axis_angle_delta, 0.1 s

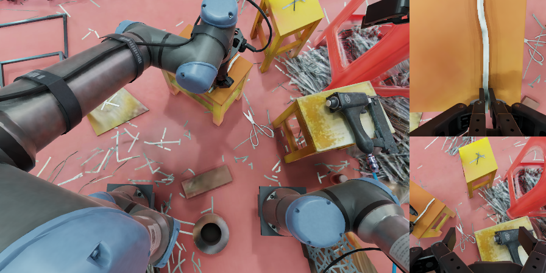R 377 -338 615, 48 -2 -88, -1 -100 2, 88. L 417 -26 294, 0 0 -100, -61 -79 0, 7. Camera 80 -9 940, 23 2 -97, 2 -100 -2

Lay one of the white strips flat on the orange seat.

left position: -0.1 0.1 -0.5; rotation: 0.33 0.94 -0.03 0.2; gripper: 0.7
